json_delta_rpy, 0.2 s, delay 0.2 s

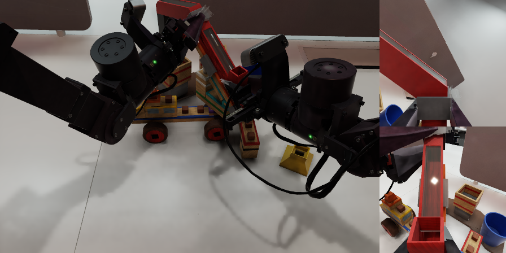R 368 -49 166, 78 58 -23, 60 -80 5, 24. L 446 22 235, 77 -60 23, -49 -33 81, 31. Camera -74 40 533, 68 -2 -74, 0 -100 2

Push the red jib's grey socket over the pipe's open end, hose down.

{"right": {"grip": 0.00}, "left": {"position": {"x": -1.9, "y": -1.5, "z": -1.8}, "grip": 0.00}}
